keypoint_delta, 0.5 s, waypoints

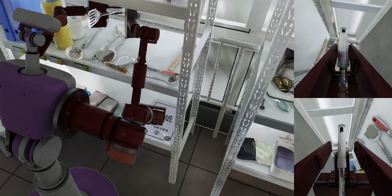R -103 639 1247, -21 18 96, -7 98 -20, 44. L -142 636 1260, 94 13 32, 7 -98 19, 19. Base. Head 0 46. Camera 867, 0 71 70, 100 0 0

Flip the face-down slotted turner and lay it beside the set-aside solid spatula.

R490506543500496501500505499 L500501500499517496501480504 B500500500 E500500
